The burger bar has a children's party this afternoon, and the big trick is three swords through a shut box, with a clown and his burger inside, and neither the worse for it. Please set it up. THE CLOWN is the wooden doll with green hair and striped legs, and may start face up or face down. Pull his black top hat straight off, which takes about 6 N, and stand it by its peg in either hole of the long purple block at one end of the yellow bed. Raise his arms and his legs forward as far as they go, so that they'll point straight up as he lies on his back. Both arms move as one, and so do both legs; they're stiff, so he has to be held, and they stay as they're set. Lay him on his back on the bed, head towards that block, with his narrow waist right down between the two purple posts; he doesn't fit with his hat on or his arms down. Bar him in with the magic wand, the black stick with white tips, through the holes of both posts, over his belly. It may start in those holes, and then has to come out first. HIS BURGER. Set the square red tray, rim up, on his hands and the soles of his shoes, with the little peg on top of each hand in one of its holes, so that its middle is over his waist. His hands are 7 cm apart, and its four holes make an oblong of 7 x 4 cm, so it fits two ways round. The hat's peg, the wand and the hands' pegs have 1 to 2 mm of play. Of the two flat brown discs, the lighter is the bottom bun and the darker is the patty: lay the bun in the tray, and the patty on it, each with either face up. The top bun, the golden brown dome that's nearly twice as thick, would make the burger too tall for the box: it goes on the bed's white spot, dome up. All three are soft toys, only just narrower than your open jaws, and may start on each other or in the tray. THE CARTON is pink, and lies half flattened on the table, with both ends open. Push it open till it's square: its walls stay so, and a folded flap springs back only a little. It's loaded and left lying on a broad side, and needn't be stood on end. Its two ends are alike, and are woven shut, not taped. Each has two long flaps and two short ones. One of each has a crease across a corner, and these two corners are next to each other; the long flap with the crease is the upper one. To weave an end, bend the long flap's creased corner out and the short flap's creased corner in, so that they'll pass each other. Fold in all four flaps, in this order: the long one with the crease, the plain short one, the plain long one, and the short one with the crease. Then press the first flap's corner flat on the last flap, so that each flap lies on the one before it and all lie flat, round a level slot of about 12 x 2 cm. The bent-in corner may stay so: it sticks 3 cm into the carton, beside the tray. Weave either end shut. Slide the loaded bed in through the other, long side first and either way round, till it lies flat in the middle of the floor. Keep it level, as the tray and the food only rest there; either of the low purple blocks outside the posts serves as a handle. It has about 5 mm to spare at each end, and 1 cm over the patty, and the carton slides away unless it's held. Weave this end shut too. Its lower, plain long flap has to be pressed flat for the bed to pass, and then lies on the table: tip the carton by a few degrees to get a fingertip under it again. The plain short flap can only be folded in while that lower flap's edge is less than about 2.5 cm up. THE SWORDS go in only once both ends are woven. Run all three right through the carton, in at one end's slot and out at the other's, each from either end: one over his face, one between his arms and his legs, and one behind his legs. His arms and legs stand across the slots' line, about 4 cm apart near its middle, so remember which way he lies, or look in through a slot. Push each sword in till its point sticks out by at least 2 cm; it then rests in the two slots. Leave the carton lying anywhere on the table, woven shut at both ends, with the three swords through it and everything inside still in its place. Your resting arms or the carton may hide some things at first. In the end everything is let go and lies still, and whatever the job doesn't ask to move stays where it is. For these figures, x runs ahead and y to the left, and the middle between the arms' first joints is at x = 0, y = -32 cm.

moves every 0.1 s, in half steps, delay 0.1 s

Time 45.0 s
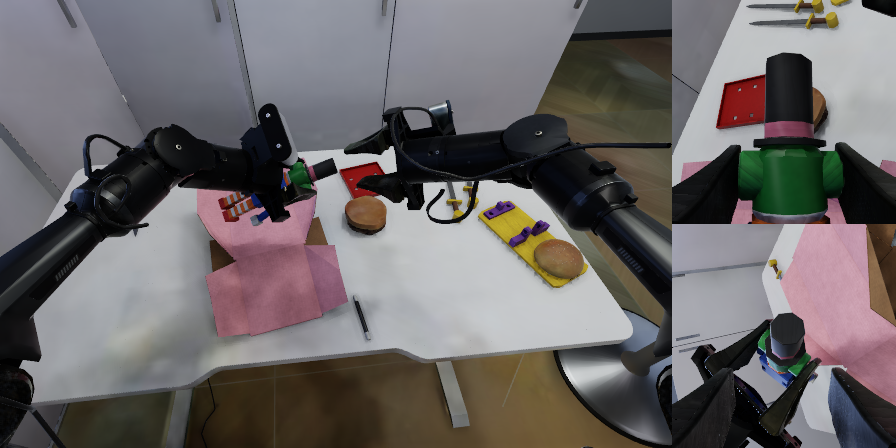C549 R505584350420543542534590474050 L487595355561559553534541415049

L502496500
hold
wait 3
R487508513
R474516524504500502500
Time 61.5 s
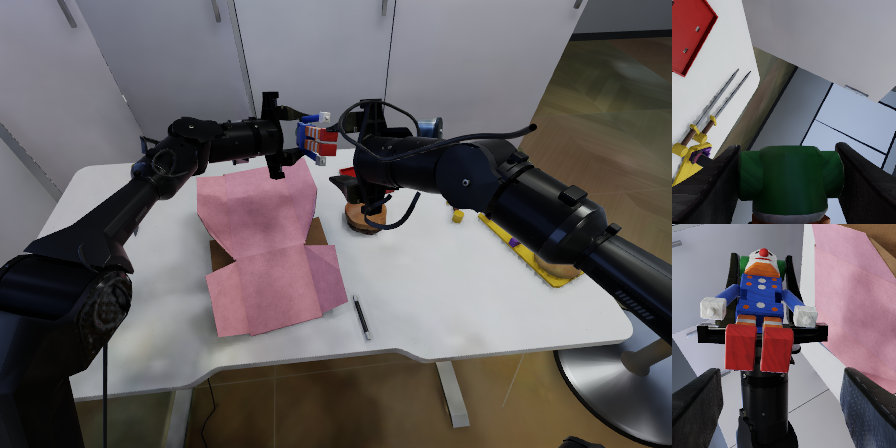C549 R498580352442543569505586450063 L486596388571533562498413548049

R501484494
R500486496
R500492498
R500496500
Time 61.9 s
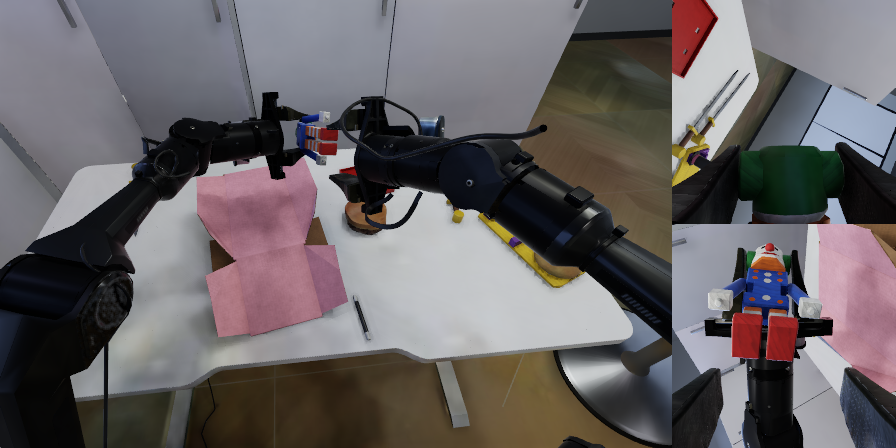C549 R498578351441542569504587451063 L486596389571533563497413549049

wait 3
R478508502499502508500
R455516504499504514500
R445528513496506518500
R444544523497508514500
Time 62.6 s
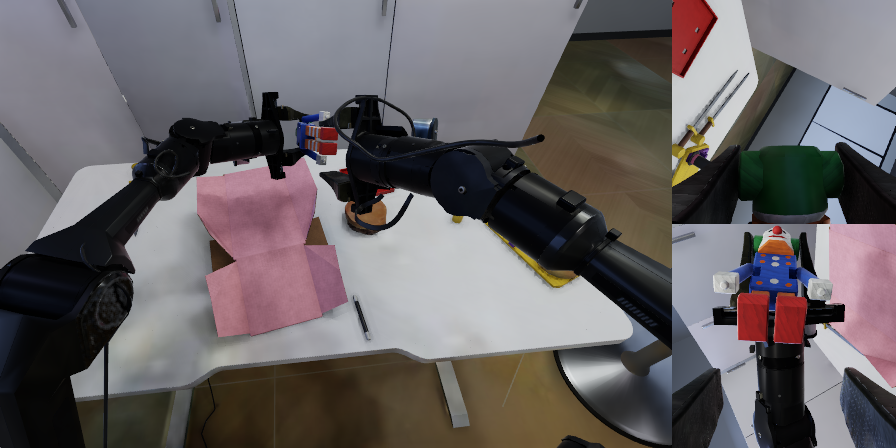C549 R494577351439537570497588452063 L486596389571533563497413549049

R469548535498506506500
R489546539
R519540536
R541536532
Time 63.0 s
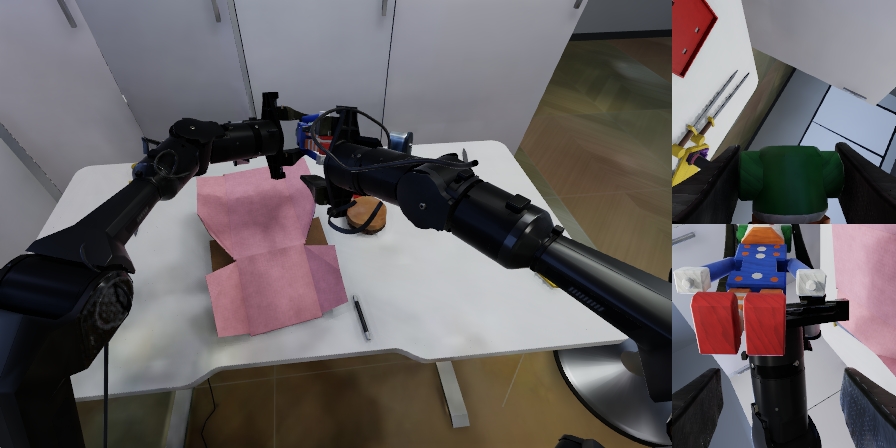C549 R489582354439534571492587452063 L486596389571533563497413549049

R549536532496502496500
R549538536496502496500
R545538542 L502496496
R536544545 L502496496
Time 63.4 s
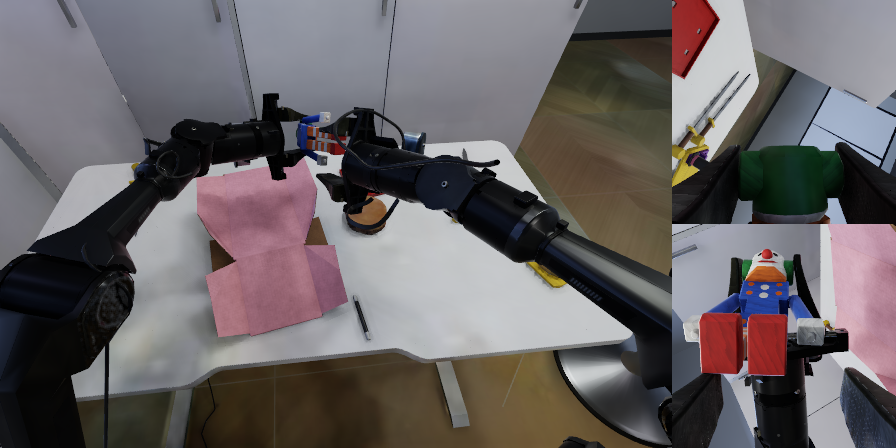C549 R495585359439534572492588452063 L486597389570533563496413550049

R524546544494500498500 L500496498
R517548540494500498500 L500496498
R503544530494496496500 L500496498
R496538528494494498500 L500496500
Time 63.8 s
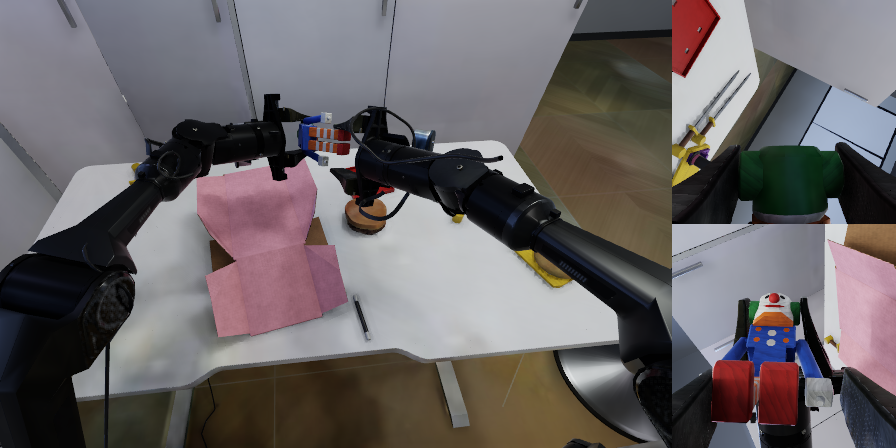C549 R500588366441533573491588453064 L487597389571533563497413550049

R494532520494494498500 L500496500
R493524509494496498500 L500494500
R494518501496496500500 L500494500
R494516501496496500500 L500494500
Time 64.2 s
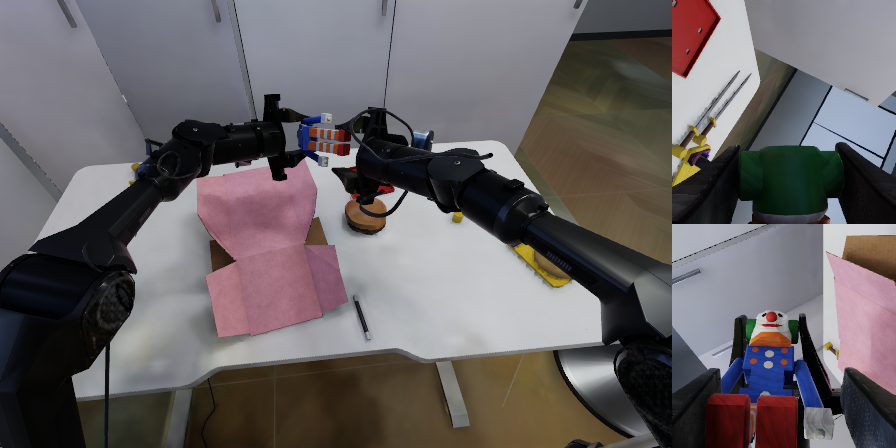C549 R500591369441534573491588452064 L487597389571533563497413550049

R490504477496494498500 L500494500
R486492455494494498500
R468470449496494500500
R448450449500494500500 L498498502
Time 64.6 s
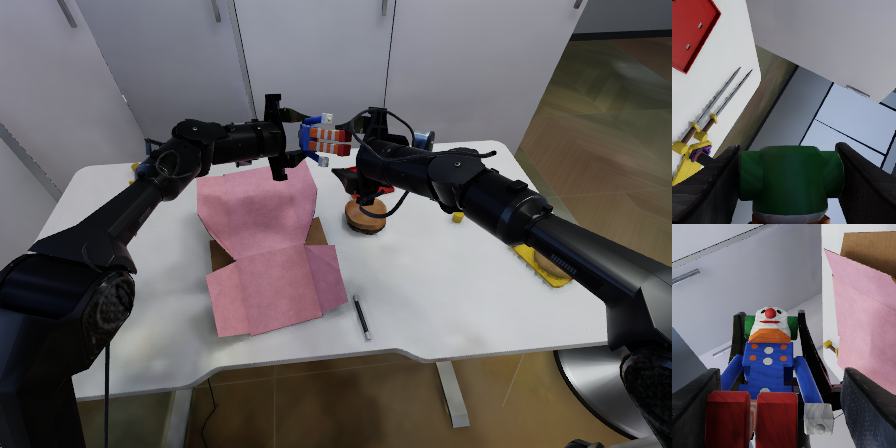C549 R499589366441535573491587451064 L487596388572533561498413550049

R436452474500494500500 L496500506
R438456499 L496500506
R466484523 L496502504
R491516535496502496500 L498502502
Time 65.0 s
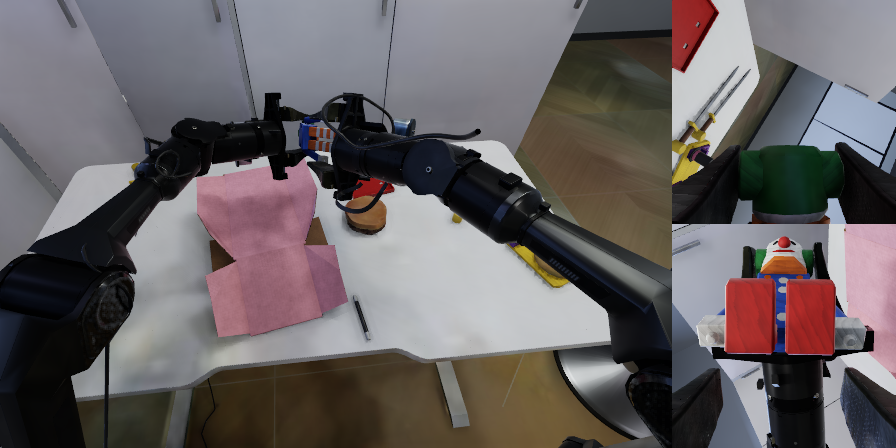C549 R490581363439534571492587452064 L487596388571533562497413549049

R519530534496502496500 L498504502
R539530531
R545526532
R549534538 L500504498
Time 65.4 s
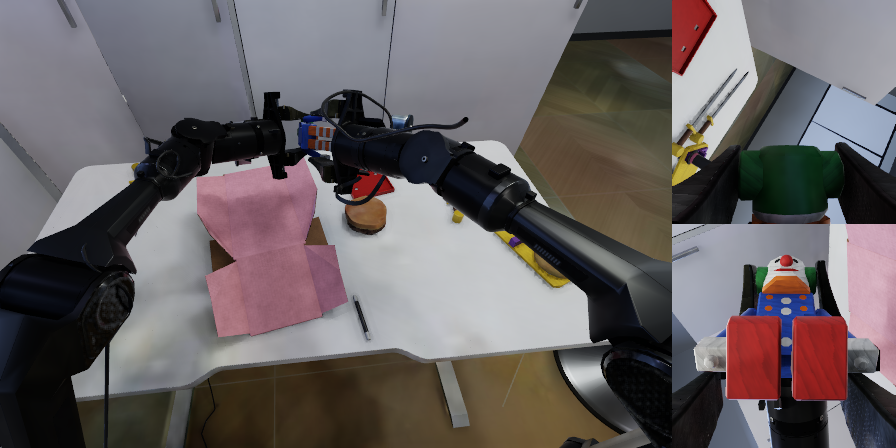C549 R491583367439535571492587451064 L487596389571533563497413549049

R544538546 L500504498
R538544553 L500504498
R528542551 L500504498
R518538546 L502502496
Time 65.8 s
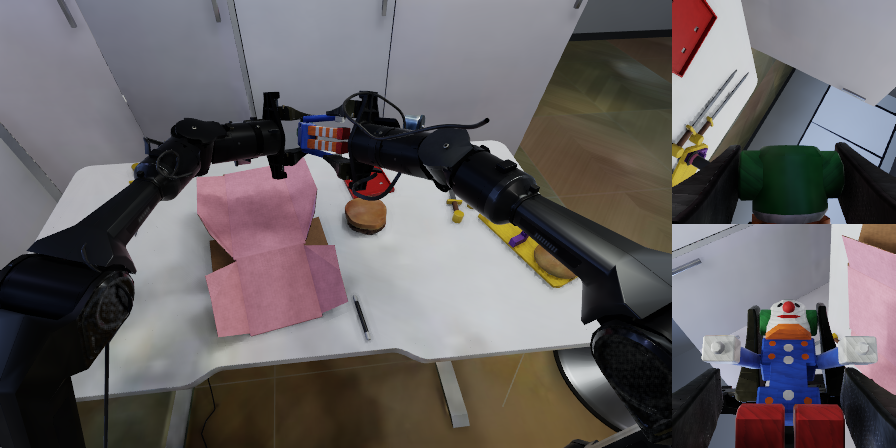C549 R497588374439534571492587451064 L486596389571533563497413549049

R511530541
R507526539498500496500
R506520529
R507514517
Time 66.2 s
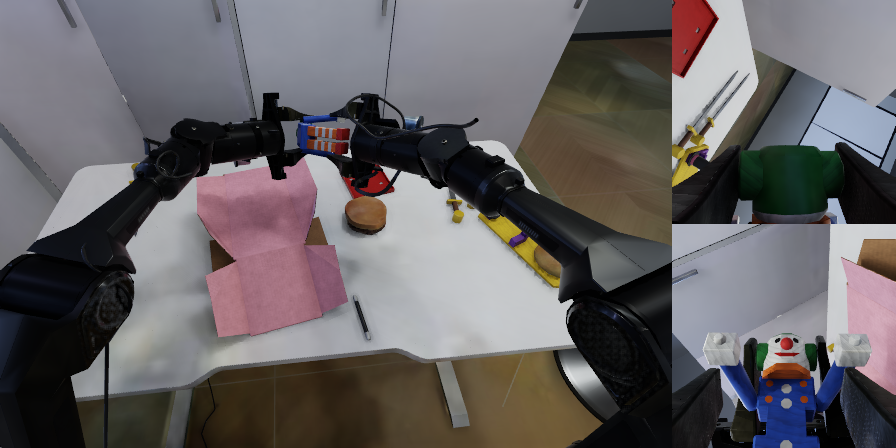C549 R497591379439535571492586450064 L486596389570533563496413549049

R511512513 L506500497
R511512513 L506500497
R522506496500498498500 L506500497
R534498481500496500500 L504500496
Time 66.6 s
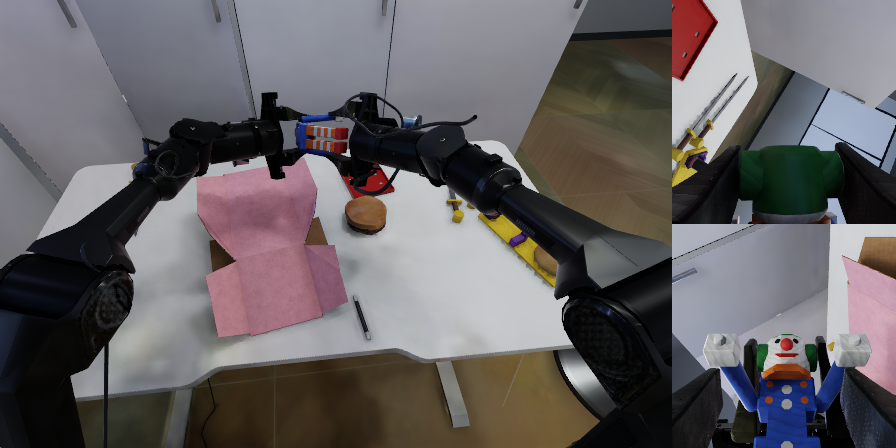C549 R497591379438535571492586450064 L485596389570533564496413549049

R533492471501480508500
R517482461502464520500
R500474454504450526500
R492472451505444531500
